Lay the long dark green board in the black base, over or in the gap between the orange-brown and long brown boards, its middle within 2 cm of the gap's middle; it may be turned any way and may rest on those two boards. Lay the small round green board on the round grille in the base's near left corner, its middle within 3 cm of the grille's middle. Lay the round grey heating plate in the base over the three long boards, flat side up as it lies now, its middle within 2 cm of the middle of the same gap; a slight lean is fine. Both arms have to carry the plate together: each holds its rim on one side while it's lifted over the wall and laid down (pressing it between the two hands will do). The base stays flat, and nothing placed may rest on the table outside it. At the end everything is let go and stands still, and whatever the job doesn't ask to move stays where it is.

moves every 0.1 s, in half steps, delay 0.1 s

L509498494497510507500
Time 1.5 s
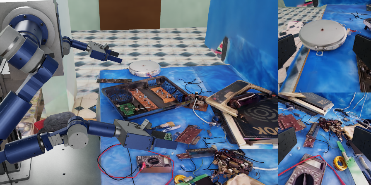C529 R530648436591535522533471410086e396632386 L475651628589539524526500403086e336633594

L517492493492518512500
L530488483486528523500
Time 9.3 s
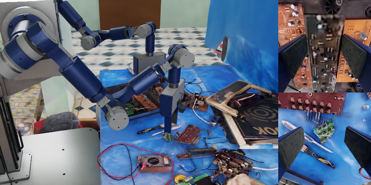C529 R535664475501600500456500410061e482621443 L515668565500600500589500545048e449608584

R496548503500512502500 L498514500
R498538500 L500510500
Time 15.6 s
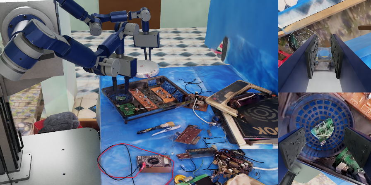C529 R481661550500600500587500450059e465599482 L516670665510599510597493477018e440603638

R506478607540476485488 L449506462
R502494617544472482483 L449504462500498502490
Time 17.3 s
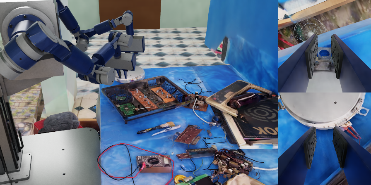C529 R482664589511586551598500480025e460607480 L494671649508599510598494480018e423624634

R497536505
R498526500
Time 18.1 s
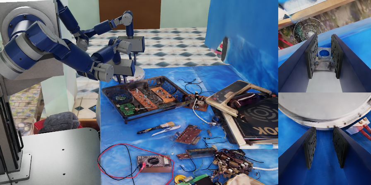C529 R481672592510586550598500479025e458604483 L494671648509599510598494480018e423624633

R501498506 L499500494
R501500506 L499502494
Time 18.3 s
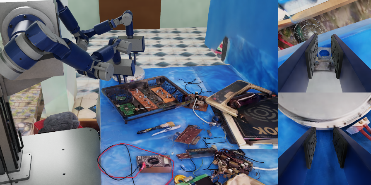C529 R481672592511586549598500479024e458603483 L494670648509599511598494480018e423624633

R501496504 L499500496
R501490504 L499496496
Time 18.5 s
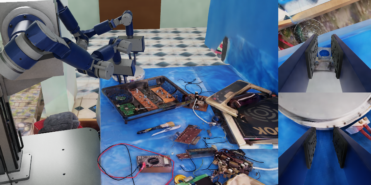C529 R482672592511586549598500479024e458602484 L493670649509599512598494481018e423624633

R501482504 L499488496
R500476502 L501482496
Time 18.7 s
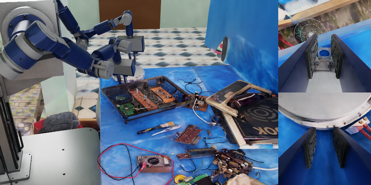C529 R481672592510587548598500479024e458602484 L493670648509599512598494481018e423624633

R500472502 L501482496
R501472504 L501484496
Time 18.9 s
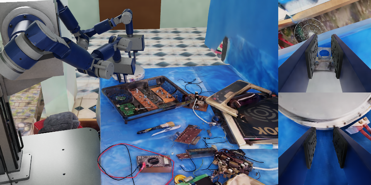C529 R481670591510587548598500479024e458602484 L493668648508599511598494481018e423624633

R501484504 L500492498
R501494504
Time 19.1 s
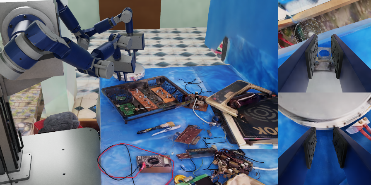C529 R482667591511587548598500479024e459601484 L493666648509599512598494481018e424623633

R501496504 L499502496
R500496502 L499502496
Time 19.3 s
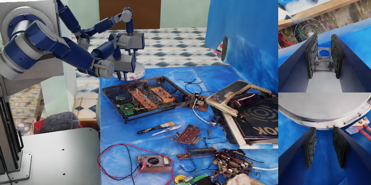C529 R482667592511587548598500479024e459601484 L493666648509599512598493481018e424623634

hold
R501498504
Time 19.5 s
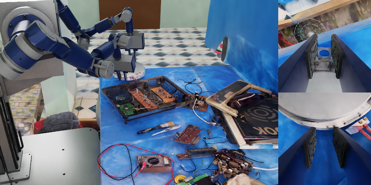C529 R482667591511587548598500479024e459601484 L493666648509599512598493481018e424623634

R501498504
hold
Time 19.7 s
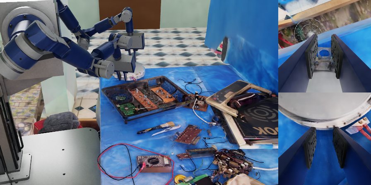C529 R482667591510587548598500479024e459601484 L493666648509599512598493481018e424623633

hold
R500496502
R500496502
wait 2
R500478502 L501478496
R500456502 L501458496
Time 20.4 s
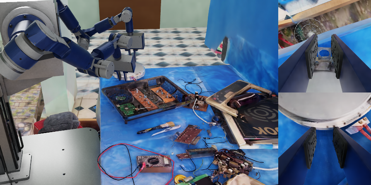C529 R482666591510587548598500479024e459601484 L493665648509599512598494481018e425623634

R513444480 L514448475
R523440458 L525444453
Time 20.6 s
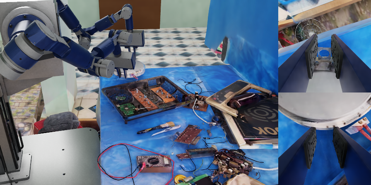C529 R482663591510587548598500479024e459601484 L493662648509599512598494482018e426622634

R535468433 L537464429500500500490
R545492417 L544490411
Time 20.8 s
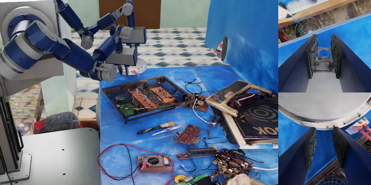C529 R485655585510587548598500479024e462606479 L497655641508599512598494481018e432619630

R549504408 L547500405
R548500411 L547500407
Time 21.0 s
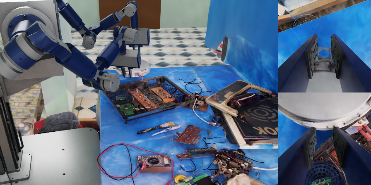C529 R490655575510587548598500480024e465612473 L501655632508599512598495482018e436617625

R548500413 L547498407
R548502411 L545498407500500498490e537484431
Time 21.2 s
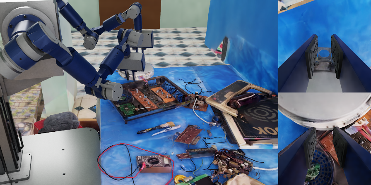C529 R494655568510587548598499480024e468616467 L505655625507599512598495482018e440616621

R548502411 L545500407e535480429
R548500411502500500500 L547500407
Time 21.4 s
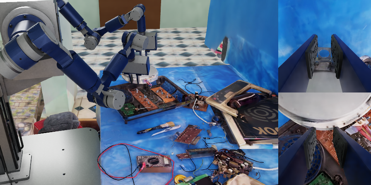C529 R500655556510587548598499480024e471620458 L511655613508599512598494482018e444614612

R548500411 L547498407498500500490
R548500411e514522441 L547498407
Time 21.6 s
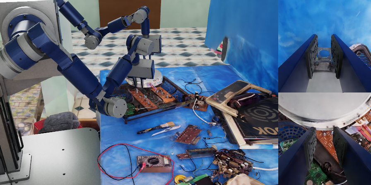C529 R505655546510587549598499480024e474623451 L516655603508599512598495483018e448611605

R544502413e511518445 L544498409
R541502418500500502500 L542498414
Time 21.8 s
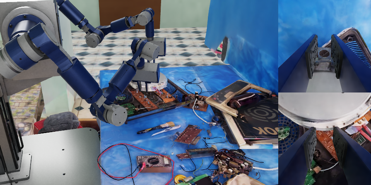C529 R509655539510586549598499481024e475625446 L520656596507599512598495483018e451608600

R529522444 L528520440
R517542469 L518540464
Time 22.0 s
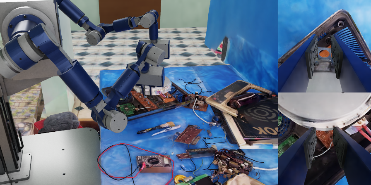C529 R514656529510586549598500481024e476627439 L525656585508599512598494483018e454602594

R506544487 L507544483
R501540496 L501538494
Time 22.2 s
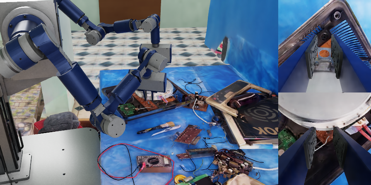C529 R516660526510586549598500480024e475628436 L527661583508599512598494483018e454602592

R498530500 L500530498
R498520502 L500522498
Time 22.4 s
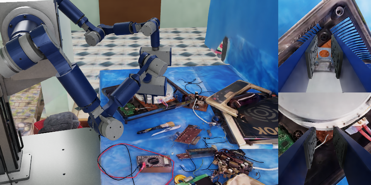C529 R516664526510586549598500481024e474630434 L527665582508599512598494483018e453603592

R497510494 L502510500500498500514
R496502487 L502502502500498500511
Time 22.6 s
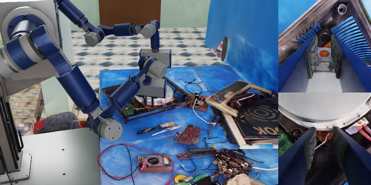C529 R516666526510586550598500481024e473630434 L527667582508599512598494483021e453604592

R497498482 L500500502
R494498479 L501500504
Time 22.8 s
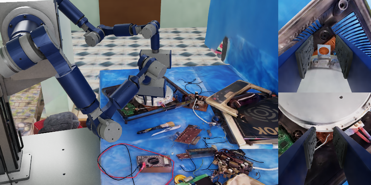C529 R516665525510585551598500481024e473631433 L527667581508599511598494483030e453604591

R496500487
R497500496
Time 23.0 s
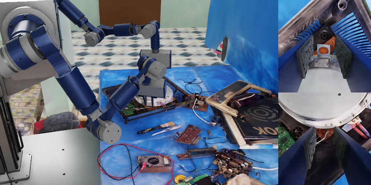C529 R516664524510585551598500481024e473631432 L527667581508599511598494483030e453604591

hold
hold
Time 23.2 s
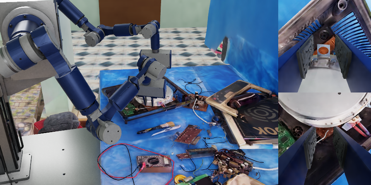C529 R515664523510585551598500481024e473631431 L527667581508599511598494483030e453603591

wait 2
R499484496 L500484500
R499466492 L500466500
R498446486500500500507 L500446498500500500505
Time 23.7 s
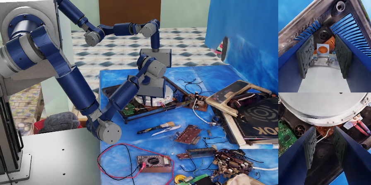C529 R515664523510586550598500481024e473631431 L527666582508599511598494483030e453603591

R495432483500500498507 L497432496500500500505
R496432478500500498514 L497430496500500500512
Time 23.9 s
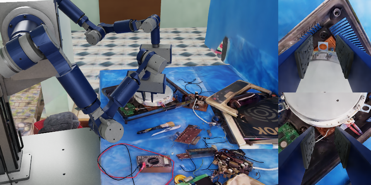C529 R514656521510586551598500481030e476629432 L527658582508599512598494483033e455601592

R496436474500498500512 L497436494500500500510
R496450478500500500510 L497450494500502498508
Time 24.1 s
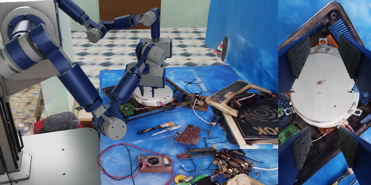C529 R514649519510586551598500481041e478627432 L526651581508599512598494483042e456598591

R497466484500500500507 L497464496500502500506
R499484492 L498482498
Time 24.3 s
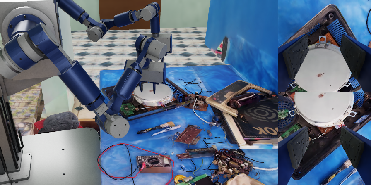C529 R513643517510586551598500481048e480625432 L526645581509599511598493482048e457596591

R502496498 L500494498
hold
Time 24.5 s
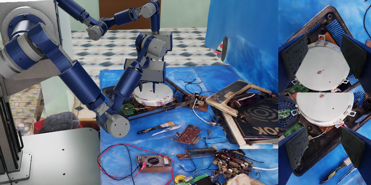C529 R513642516510586551598500481049e481625432 L527643580509599511598493482049e457595591

hold
hold
